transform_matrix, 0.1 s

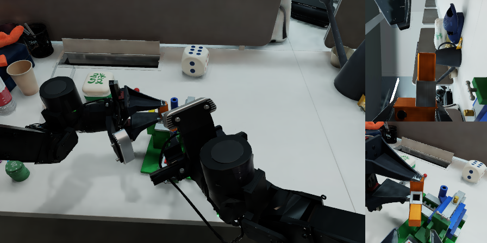R 297 -12 228, 85 45 -26, 49 -86 11, 32. L 366 38 215, 20 -98 3, 4 -2 -100, 36. Camera -32 -36 616, 68 5 -73, 7 -100 0
right matrix: 0.181 0.493 0.851 0.297 0.220 -0.864 0.453 -0.012 0.959 0.105 -0.265 0.228; gripper: 0.032
left matrix: -0.980 0.037 0.196 0.366 -0.197 -0.020 -0.980 0.038 -0.032 -0.999 0.027 0.215; gripper: 0.036

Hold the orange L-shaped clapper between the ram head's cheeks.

right matrix: 0.171 0.494 0.853 0.297 0.208 -0.864 0.459 -0.011 0.963 0.099 -0.251 0.232; gripper: 0.031
left matrix: -0.977 0.142 0.156 0.366 -0.163 -0.039 -0.986 0.034 -0.134 -0.989 0.061 0.233; gripper: 0.000
